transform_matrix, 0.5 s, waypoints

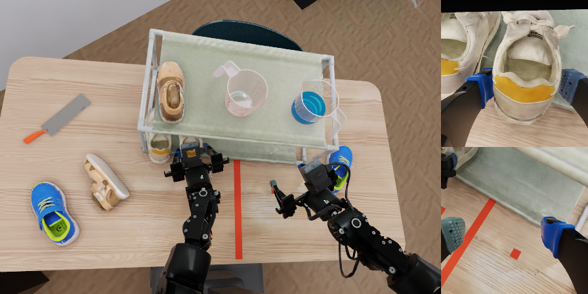R 280 -85 171, 66 35 -66, 47 -88 0, 78. L 371 137 59, 81 14 -57, 22 -97 6, 64. Camera 155 199 864, 27 -17 -95, -2 -99 17
right matrix: 0.586 0.470 0.660 0.280 0.313 -0.883 0.351 -0.085 0.747 0.001 -0.665 0.171; gripper: 0.078
left matrix: 0.546 0.218 0.809 0.371 0.177 -0.974 0.144 0.137 0.819 0.064 -0.570 0.059; gripper: 0.064

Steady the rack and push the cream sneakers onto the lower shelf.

right matrix: 0.587 0.470 0.659 0.279 0.313 -0.883 0.351 -0.086 0.747 0.001 -0.665 0.171
left matrix: 0.545 0.210 0.812 0.357 0.161 -0.976 0.144 0.131 0.823 0.052 -0.566 0.069; gripper: 0.023
